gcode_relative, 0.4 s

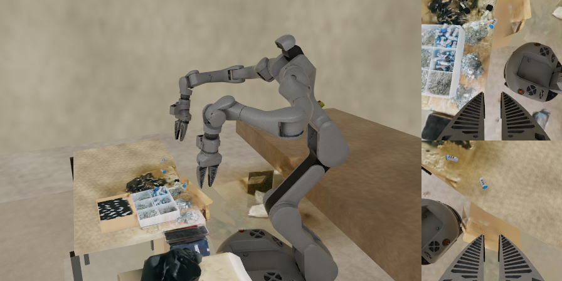R 517 -402 103, 16 9 -98, 68 -73 5, 30. L 409 265 125, 9 -18 -98, -93 -37 -2, 34. Base. Camera 515 1708 855, -8 -94 -34, -100 9 0

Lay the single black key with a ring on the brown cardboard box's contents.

T1 G91 G1 X0.0 Y0.0 Z0.0 A0.0 B0.0 C0.0 S30.1
T2 G91 G1 X0.0 Y0.0 Z0.0 A0.0 B0.0 C0.0 S35.4
M100 (base) 16.7 11.0 -0.6
